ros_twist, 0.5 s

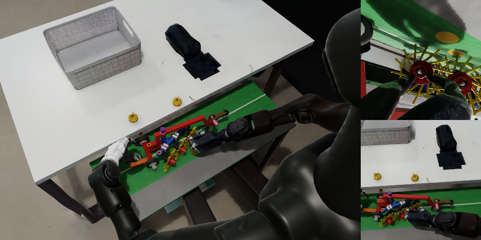R 437 53 -74, 84 25 -49, -43 86 -29, 16, tips 0 92 166, -1 129 182, -14 93 121, -32 100 124, -51 106 119. L 447 270 -2, -11 -64 -76, 99 -15 -2, 42, tips -4 93 164, -5 155 169, 12 111 112, 28 109 113, 48 110 110. Camera -14 345 882, 48 -26 -84, -47 -88 0

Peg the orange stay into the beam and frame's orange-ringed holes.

right_twist: {linear: {x: 0.000, y: 0.000, z: 0.000}, angular: {x: 0.00, y: 0.00, z: 0.00}}
right_gripper: {position: 0.000}
right_thumb: {thumb_x: 0.000, thumb_y: 0.000, thumb_z: 0.000}
right_index: {index_x: 0.000, index_y: 0.000, index_z: 0.000}
right_middle: {middle_x: 0.000, middle_y: 0.000, middle_z: 0.000}
right_ring: {ring_x: 0.000, ring_y: 0.000, ring_z: 0.000}
right_little: {little_x: 0.000, little_y: 0.000, little_z: 0.000}
left_twist: {linear: {x: -0.036, y: 0.058, z: -0.091}, angular: {x: 0.14, y: -0.04, z: 0.00}}
left_gripper: {position: 0.047}
left_thumb: {thumb_x: 0.000, thumb_y: 0.000, thumb_z: 0.000}
left_index: {index_x: 0.000, index_y: 0.000, index_z: 0.000}
left_middle: {middle_x: 0.000, middle_y: 0.000, middle_z: 0.000}
left_ring: {ring_x: 0.000, ring_y: 0.000, ring_z: 0.000}
left_little: {little_x: 0.000, little_y: 0.000, little_z: 0.000}
